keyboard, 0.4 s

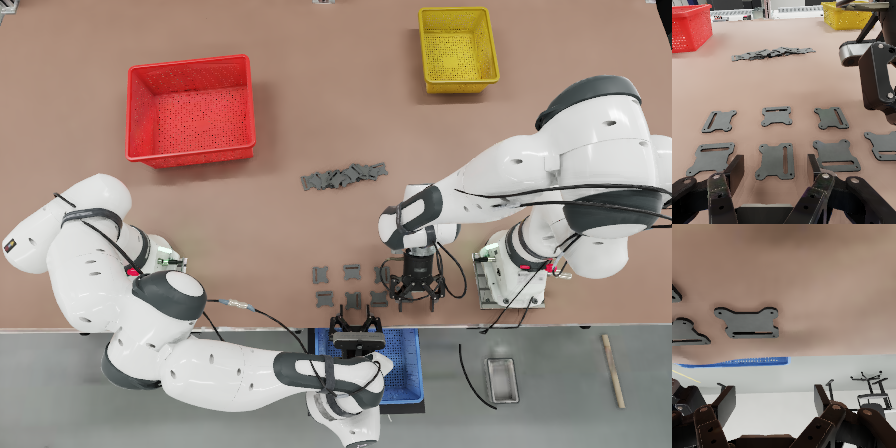R 218 1072 92, 2 59 -81, 100 -1 2, 79. L 52 1102 99, -1 52 85, 100 3 -1, 66. Camera 1128, 0 95 30, 100 0 0

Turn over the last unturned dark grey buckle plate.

R> x1
